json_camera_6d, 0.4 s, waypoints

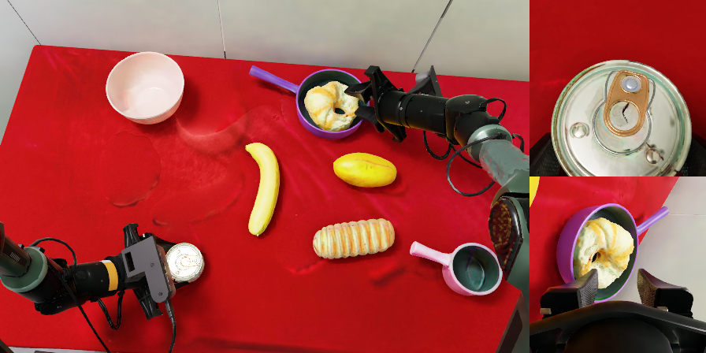R 178 -145 884, -59 -26 77, -46 -67 -58, 45. L -162 161 835, 61 6 79, 34 88 -33, 66. Camera 863, 0 -36 -93
{"right": {"position": [0.178, -0.145, 0.884], "rotation": [-0.665, 0.696, -0.272, -0.463, -0.669, -0.581], "gripper": 0.045}, "left": {"position": [-0.162, 0.161, 0.835], "rotation": [0.710, -0.474, -0.520, 0.343, 0.879, -0.332], "gripper": 0.066}}

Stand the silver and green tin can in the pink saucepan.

{"right": {"position": [0.189, -0.152, 0.826], "rotation": [-0.649, 0.709, -0.276, -0.470, -0.659, -0.587], "gripper": 0.046}, "left": {"position": [-0.163, 0.149, 0.794], "rotation": [0.710, -0.474, -0.521, 0.341, 0.878, -0.336], "gripper": 0.060}}
